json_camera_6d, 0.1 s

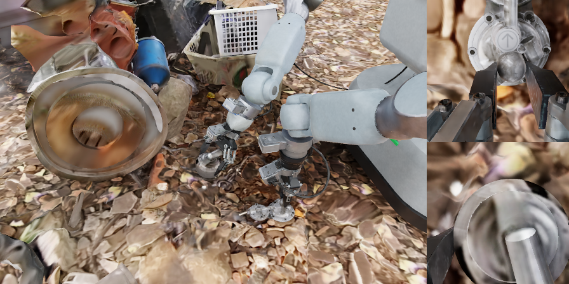R -18 74 1121, -52 78 36, -59 -63 51, 83. L 198 167 994, 0 78 63, -19 -61 77, 21. Camera 792, 0 -78 -63
{"right": {"position": [-0.018, 0.074, 1.121], "rotation": [-0.620, -0.052, -0.783, -0.590, -0.627, 0.509], "gripper": 0.083}, "left": {"position": [0.198, 0.167, 0.994], "rotation": [-0.981, 0.118, -0.151, -0.192, -0.614, 0.765], "gripper": 0.021}}

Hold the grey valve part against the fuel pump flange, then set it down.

{"right": {"position": [-0.019, 0.073, 1.121], "rotation": [-0.619, -0.046, -0.784, -0.589, -0.633, 0.503], "gripper": 0.101}, "left": {"position": [0.198, 0.167, 0.994], "rotation": [-0.982, 0.118, -0.151, -0.191, -0.614, 0.765], "gripper": 0.048}}
